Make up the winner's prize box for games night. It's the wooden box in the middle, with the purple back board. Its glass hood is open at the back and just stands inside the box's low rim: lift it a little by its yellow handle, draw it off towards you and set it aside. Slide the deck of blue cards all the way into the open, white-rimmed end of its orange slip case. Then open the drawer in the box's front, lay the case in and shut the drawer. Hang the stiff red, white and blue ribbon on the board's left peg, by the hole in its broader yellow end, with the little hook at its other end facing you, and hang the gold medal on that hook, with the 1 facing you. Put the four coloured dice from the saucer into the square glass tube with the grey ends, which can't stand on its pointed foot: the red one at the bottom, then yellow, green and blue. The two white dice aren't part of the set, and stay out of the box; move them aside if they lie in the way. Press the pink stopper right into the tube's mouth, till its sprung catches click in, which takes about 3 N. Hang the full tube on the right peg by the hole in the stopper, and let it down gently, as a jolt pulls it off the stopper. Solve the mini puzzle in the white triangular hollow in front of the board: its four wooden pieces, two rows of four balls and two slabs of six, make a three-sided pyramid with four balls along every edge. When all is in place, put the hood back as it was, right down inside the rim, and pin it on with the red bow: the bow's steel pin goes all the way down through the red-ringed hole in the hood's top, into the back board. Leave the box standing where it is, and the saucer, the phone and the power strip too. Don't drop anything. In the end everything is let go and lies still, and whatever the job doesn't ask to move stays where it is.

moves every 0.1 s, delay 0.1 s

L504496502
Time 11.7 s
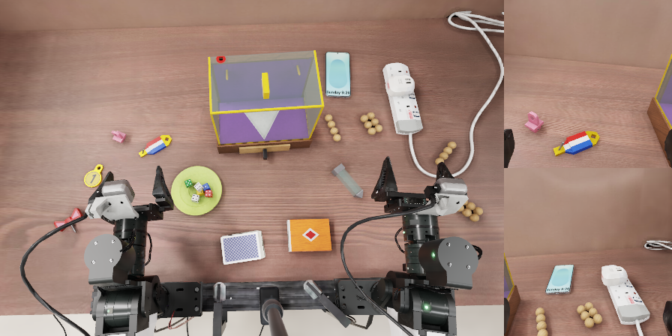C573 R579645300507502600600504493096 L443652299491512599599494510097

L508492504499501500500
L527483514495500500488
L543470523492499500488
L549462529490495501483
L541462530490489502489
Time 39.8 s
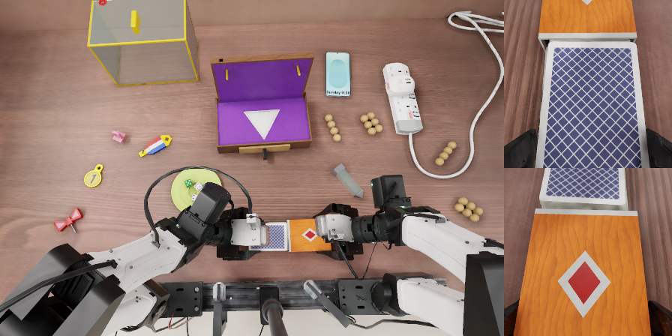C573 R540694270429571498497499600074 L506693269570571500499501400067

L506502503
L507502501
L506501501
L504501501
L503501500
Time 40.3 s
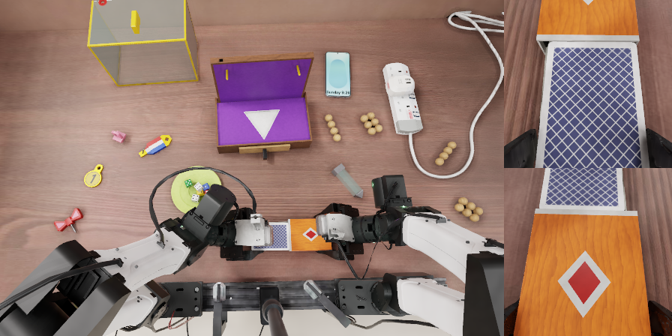C573 R540694270429571499498500600074 L507694270569572501501501400067

L503501500
L503501501
L503501501
L503501500
L503501500
L503500501
L503500501
L503500501
L503500501
L503500501
L503500501
L500499501500500499490
L497498502
L495497503
L493496503500500498490
L492497502500501499490
L491499501501502500490
L493499501
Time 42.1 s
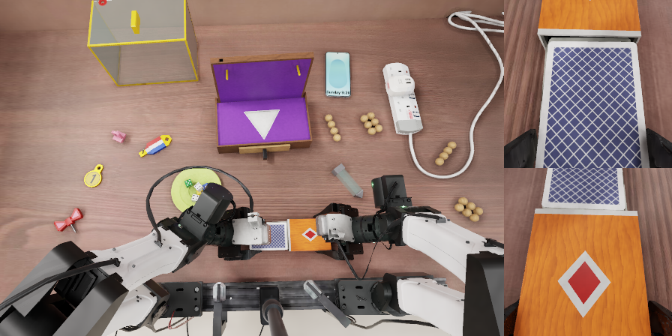C573 R540694270428570499497499600074 L506694269569572500501499400067

L496499502
L497499502
L497499502
L497499502
L497499502
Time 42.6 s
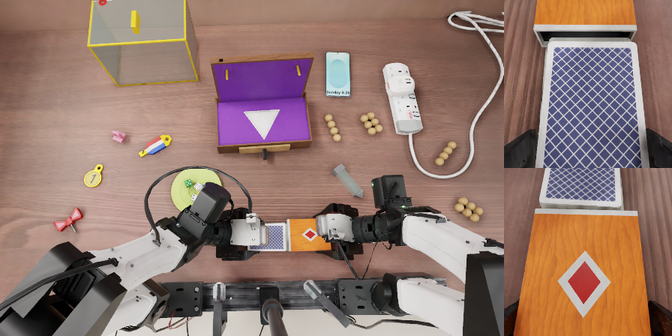C573 R540694270428570499497499600074 L505694269569572499499500400067

L498499502
hold
hold
hold
hold
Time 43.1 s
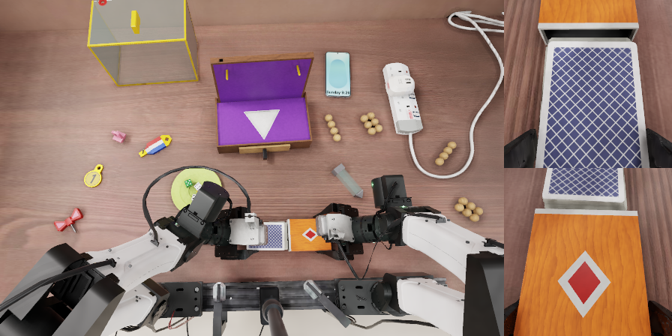C573 R540694270429570499497499600074 L505693270569572500499501400067

L498499500
L497497501
L498497501
L500498501
L501499501
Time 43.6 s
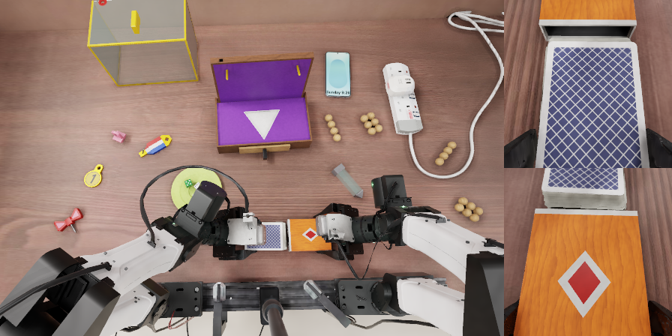C573 R540694270429570499497499600074 L504693270569572500500500400067

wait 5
L502500501
L503501500
L502501500
L501502499
L500502499
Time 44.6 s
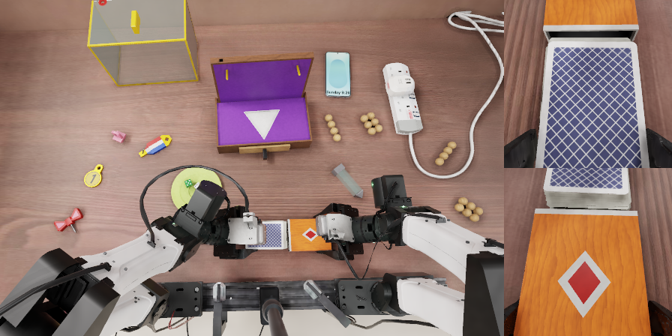C573 R540694270429570499497499600074 L504692270570572501499502400067

L500502499
L500502499
L500502499
L500502499
hold
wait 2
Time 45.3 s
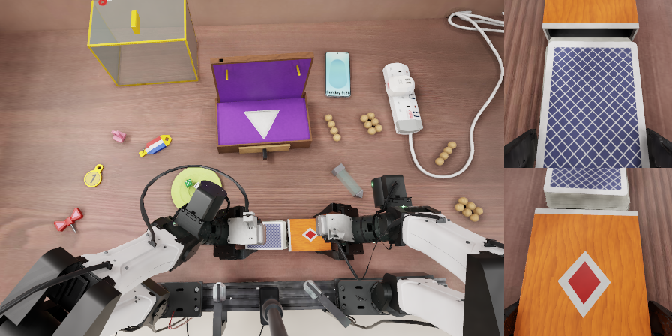C573 R540694270429570499497499600074 L504693270570572500500500400067

hold
L504499502
L507498504502500500490
L509497506
L505498505
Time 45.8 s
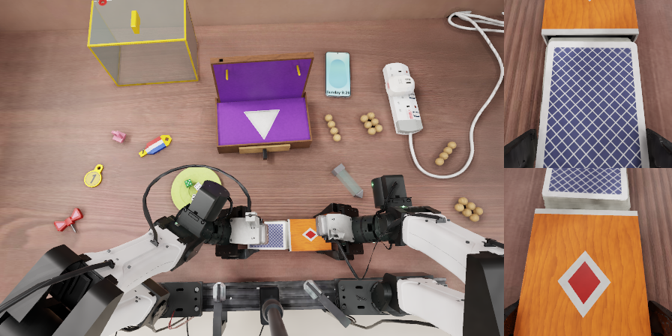C573 R540694270429570499497499600074 L506692270570572501499501400067

L505500502
L507501501
L506501500
L506501500500499500490
L507502499
